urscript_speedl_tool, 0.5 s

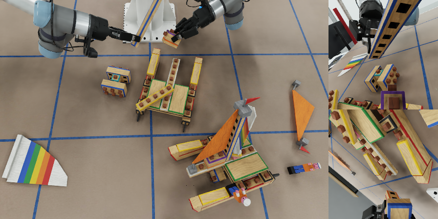R -80 619 569, 86 48 18, -45 55 71, 31. L 68 665 622, -82 39 -42, -24 44 87, 32. Camera 816, 4 91 41, 100 -5 0

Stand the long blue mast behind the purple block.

speedl(in_tool([-0.038, 0.029, 0.092, 0.13, -0.11, 0.15]), a=5) # right
rq_move(254) # right
speedl(in_tool([0.000, 0.000, 0.000, 0.00, 0.00, 0.00]), a=5) # left
rq_move(254) # left
